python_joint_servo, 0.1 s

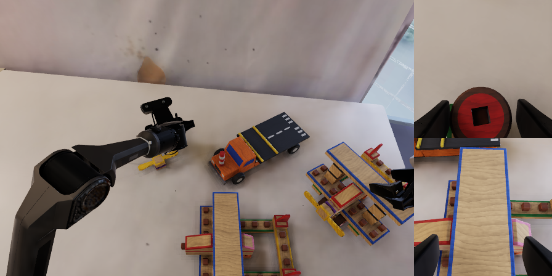R joints -38 101 -68 50 67 -99, 357 -399 178, 51 47 -71, 61 -79 -8, 71. L joints -28 128 -91 57 43 -95, 518 168 77, 63 33 -70, 47 -88 0, 59. Camera 2 -36 733, 60 8 -79, 13 -99 0
right.servo_j([-0.661, 1.763, -1.187, 0.870, 1.172, -1.726])
right.gripper.move(0.071)
left.servo_j([-0.492, 2.226, -1.580, 0.988, 0.754, -1.659])
left.gripper.move(0.059)

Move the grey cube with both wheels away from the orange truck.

left.gripper.move(0.018)
